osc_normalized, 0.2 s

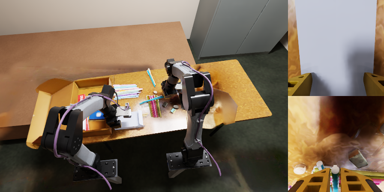R 367 -177 48, -4 17 -98, -98 -18 1, 8. L 245 105 42, -1 -31 -95, -100 1 1, 60. Camera -128 -14 854, 53 -3 -85, -10 -99 -2

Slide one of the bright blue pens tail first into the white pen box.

[-0.004, 0.001, 0.001, 0.000, 0.000, 0.000, 0.95, -0.001, -0.003, 0.000, 0.000, 0.000, 0.000, -0.30]
